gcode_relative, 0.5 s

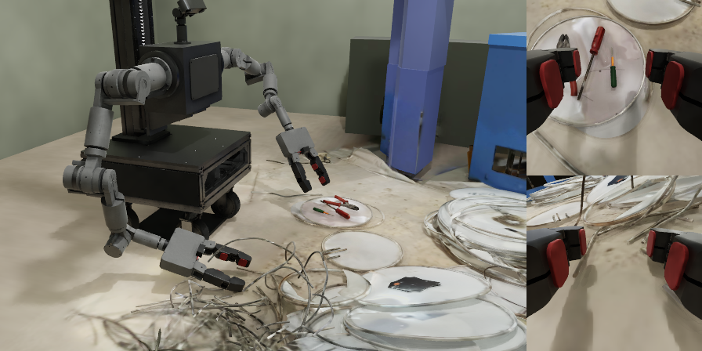R 370 -312 42, 91 24 -33, 17 -96 -22, 106. L 467 360 146, 55 -28 -79, -49 -87 -3, 106. Camera 941 -1677 952, -32 88 -34, 94 34 0

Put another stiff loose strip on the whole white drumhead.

T1 G91 G1 X-2.2 Y3.0 Z-2.1 A0.0 B0.0 C0.0 S105.6
